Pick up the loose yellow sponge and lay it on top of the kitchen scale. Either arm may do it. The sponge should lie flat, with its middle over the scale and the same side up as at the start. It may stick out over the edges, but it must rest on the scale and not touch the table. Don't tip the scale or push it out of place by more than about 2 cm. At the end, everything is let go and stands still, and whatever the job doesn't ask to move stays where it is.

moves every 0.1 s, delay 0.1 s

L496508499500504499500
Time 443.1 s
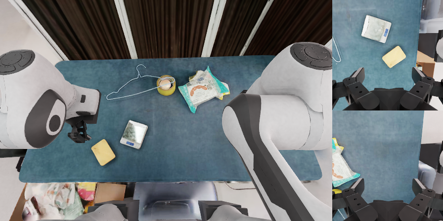C566 R559643298499600502500502400085e558560178 L434645298499600499500499400085e434559181

L493516498500509499500
L489527497499512498500
L488531497499514498500
L487532498499515498500
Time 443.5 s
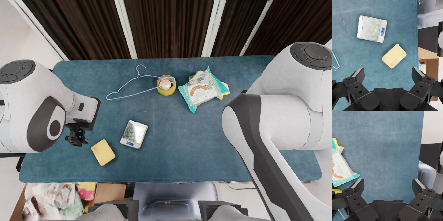C566 R559643298499600502500502400085e558560178 L431653297500600498486498401085e432559182

L488531497500515498500
L490530497500515498500
L490531497500514498500
L490532498499514498500
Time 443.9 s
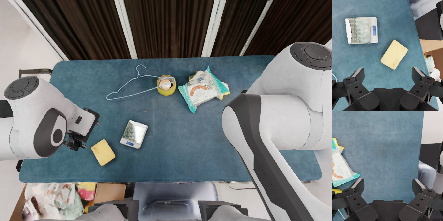C566 R559643298499600502500502400085e558560178 L426666295503600497464498407085e429557187

L490532498499515498500
L491532498499515499500
L492532497500514498500
L494533497500514498500
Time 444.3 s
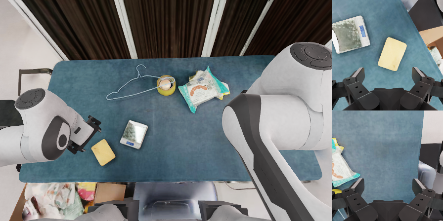C566 R559643298499600502500502400085e558560178 L422679294504600495444498417085e427554196

L494533498500514498500
L497519500500508499500
L498517500500507499500
L499517499499509499500
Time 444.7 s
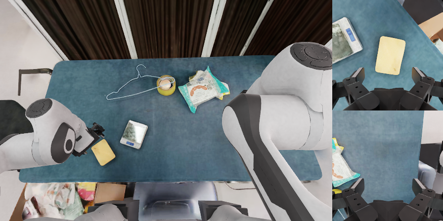C566 R559643298499600502500502400085e558560178 L420690293505600494431499428085e426552208

L498522498499509499500
L500513501500505499500
L501508501500502499500
L500509499500503499500
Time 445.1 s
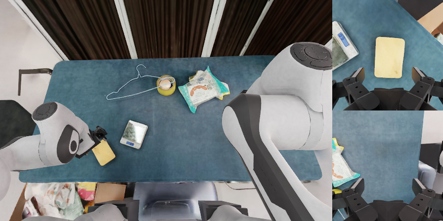C566 R559643298499600502500502400085e558560178 L420696292506600492424499435085e426552215

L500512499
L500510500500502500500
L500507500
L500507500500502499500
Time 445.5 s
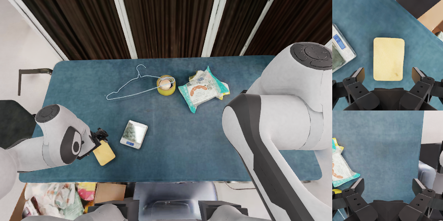C566 R559643298499600502500502400085e558560178 L419700291506599492422499438085e426552220

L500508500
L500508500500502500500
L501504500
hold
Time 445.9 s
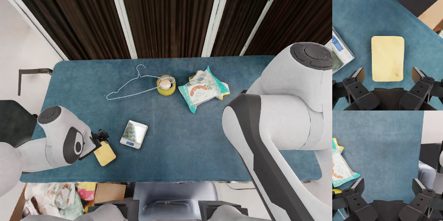C566 R559643298499600502500502400085e558560178 L419703291506599491420500440085e426552223

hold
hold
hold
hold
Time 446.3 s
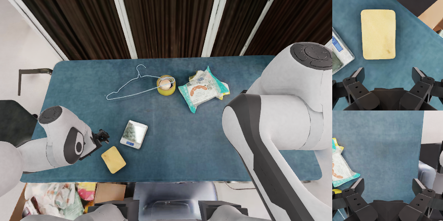C566 R559643298499600502500502400085e558560178 L420703291506599491420500440085e426552223

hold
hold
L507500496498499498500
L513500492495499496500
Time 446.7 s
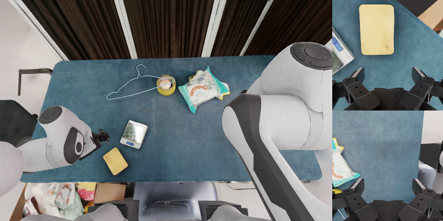C566 R559643298499600502500502400085e558560178 L420703291506599491420500440085e426552223

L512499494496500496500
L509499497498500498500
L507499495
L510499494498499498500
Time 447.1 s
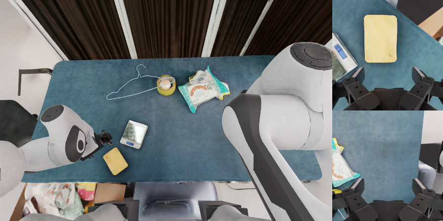C566 R559643298499600502500502400085e558560178 L424703288510599487421500439085e426552223

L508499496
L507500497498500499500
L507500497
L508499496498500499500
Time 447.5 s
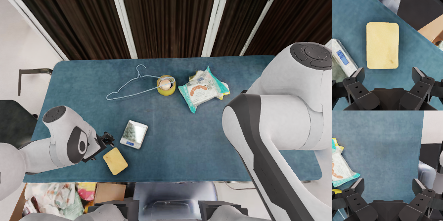C566 R559643298499600502500502400085e558560178 L426703287511598485421500439085e426552222

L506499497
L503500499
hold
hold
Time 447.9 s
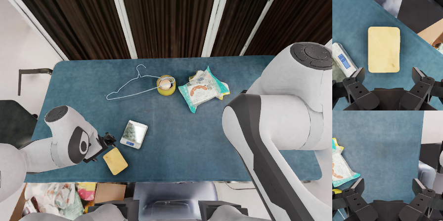C566 R559643298499600502500502400085e558560178 L429702286512598483421499439085e426552221

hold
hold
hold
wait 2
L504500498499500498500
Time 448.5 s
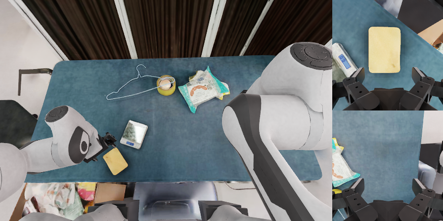C566 R559643298499600502500502400085e558560178 L429703286512598483421499439085e426552221

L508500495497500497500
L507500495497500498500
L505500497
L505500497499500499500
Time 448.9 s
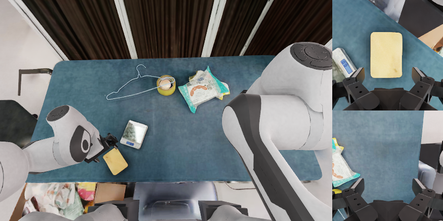C566 R559643298499600502500502400085e558560178 L431703284515597481421500439085e427552222

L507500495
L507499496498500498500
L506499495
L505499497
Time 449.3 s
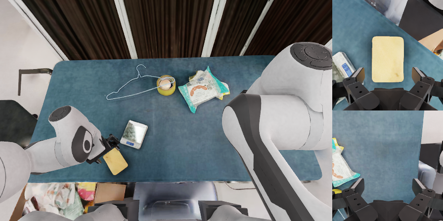C566 R559643298499600502500502400085e558560178 L434703283516596479421500439085e427552222

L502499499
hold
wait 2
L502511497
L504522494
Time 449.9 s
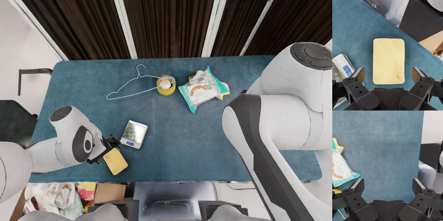C566 R559643298499600502500502400085e558560178 L434703282517596479421500439085e427552223

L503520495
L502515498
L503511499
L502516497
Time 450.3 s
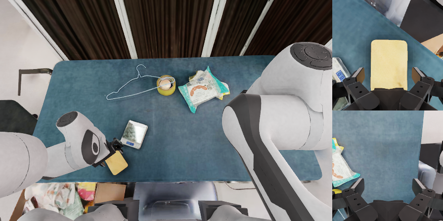C566 R559643298499600502500502400085e558560178 L436710280517596479421500439085e430553231

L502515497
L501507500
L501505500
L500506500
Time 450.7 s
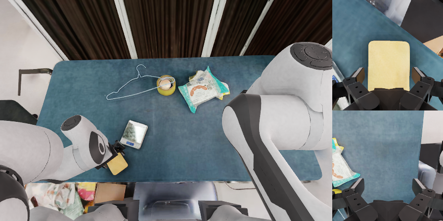C566 R559643298499600502500502400085e558560178 L437715279517596479421500439085e434554238

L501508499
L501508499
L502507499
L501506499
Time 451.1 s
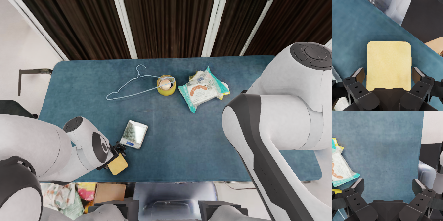C566 R559643298499600502500502400085e558560178 L437717279517596478421500439085e437555241

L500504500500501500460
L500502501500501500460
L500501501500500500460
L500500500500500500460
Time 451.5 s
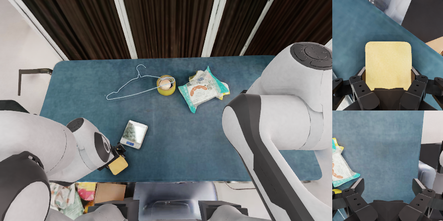C566 R559643298499600502500502400085e558560178 L437719278517596478421500439067e438556243

L500500500500500500460
L499500500500500500460
L500493501500500500460
L500486502
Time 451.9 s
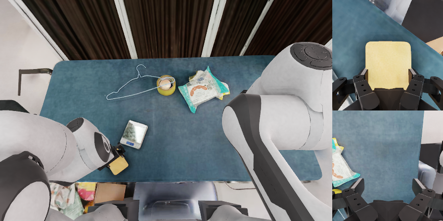C566 R559643298499600502500502400085e558560178 L437718279517596479420500439063e437555242

L504477507
L507473511
L510477517
L512481521
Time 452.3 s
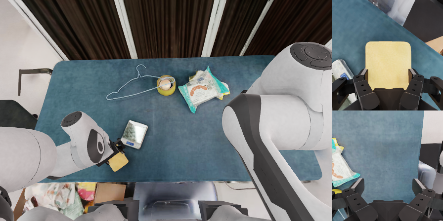C566 R559643298499600502500502400085e558560178 L439710283517596479421501439063e432553233

L514488524
L515490525
L514494526
L515496526
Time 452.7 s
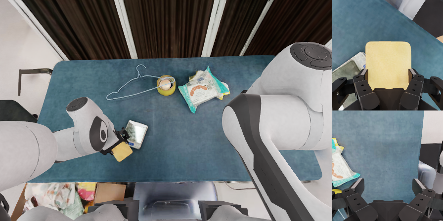C566 R559643298499600502500502400085e558560178 L444705291517596479420501439063e432553232

L515498527
L516499527
L509500516
L508502513
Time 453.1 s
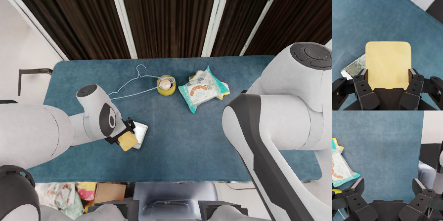C566 R559643298499600502500502400085e558560178 L451704303516596479420500440063e438555239

L507503513
L510503518
L507502511
L504503507
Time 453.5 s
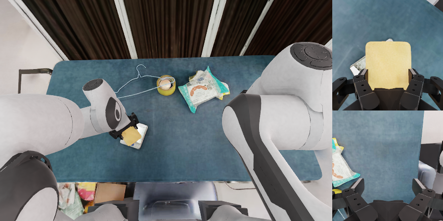C566 R559643298499600502500502400085e558560178 L454705309516596479420500439063e441556244

L503504506
L503505507
L504504507
L503503506
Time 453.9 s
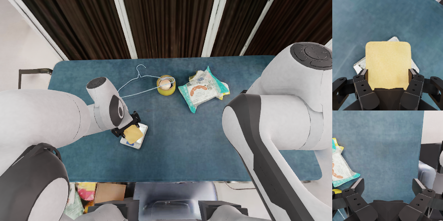C566 R559643298499600502500502400085e558560178 L455706311516596478421500439063e443558247

L503504506
L503505506
L502503505
L500501503
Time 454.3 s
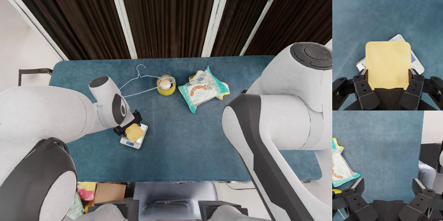C566 R559643298499600502500502400085e558560178 L457708313516596478421500439063e444559250

hold
hold
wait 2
L500504500
L500507500
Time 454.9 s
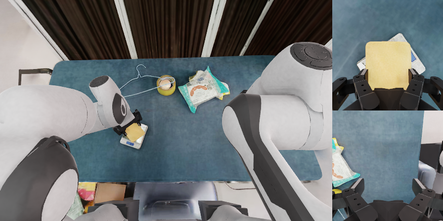C566 R559643298499600502500502400085e558560178 L457708314517596478421500439063e445559250

L500509500
L500507501
L500506501
L500507501
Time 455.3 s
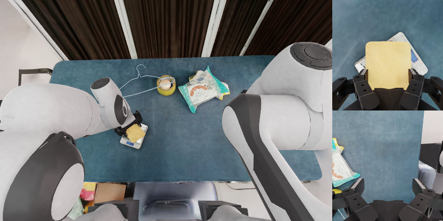C566 R559643298499600502500502400085e558560178 L457711314517596478421500439063e446561253

L500508501
L500505501
hold
hold
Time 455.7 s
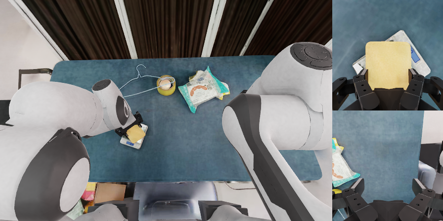C566 R559643298499600502500502400085e558560178 L457714314517596478421500439063e447562255

hold
hold
L500499500500500500522
L500499500500500500522
L500498500500500500522
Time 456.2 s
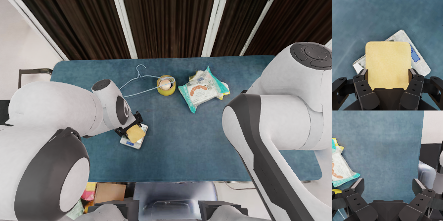C566 R559643298499600502500502400085e558560178 L457714314517596479421500439067e447562254

L500498499499500500514
L500489499499500500505
L500479500
L499463500
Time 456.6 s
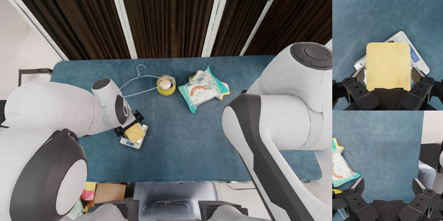C566 R559643298499600502500502400085e558560178 L457711314517596478421500439085e445560252

L499454498
L499458497
L500467498
L499487498
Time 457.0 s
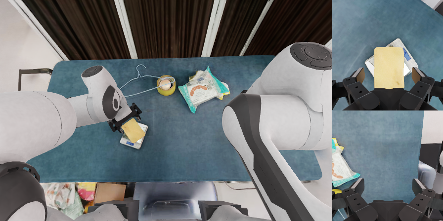C566 R559643298499600502500502400085e558560178 L457694314518596478421501439085e439555240

L499498499
L499502499
hold
hold
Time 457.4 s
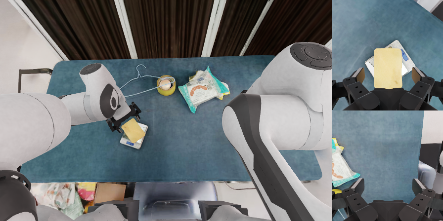C566 R559643298499600502500502400085e558560178 L457692314517596478421500439085e437554238

hold
hold
hold
hold
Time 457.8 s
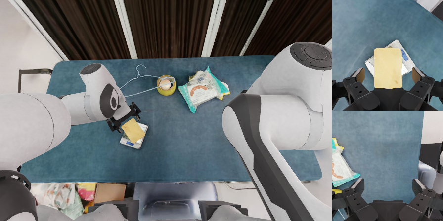C566 R559643298499600502500502400085e558560178 L457692314517596478421500439085e437554238

hold
hold
hold
hold
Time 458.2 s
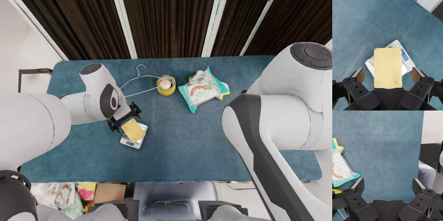C566 R559643298499600502500502400085e558560178 L457692314517596478421500439085e437554238

hold
hold
hold
hold
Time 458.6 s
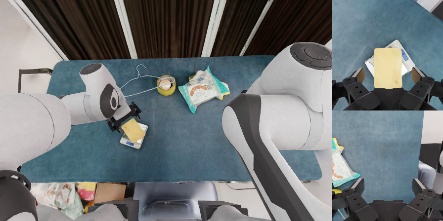C566 R559643298499600502500502400085e558560178 L457692314517596478421500439085e437554238

done
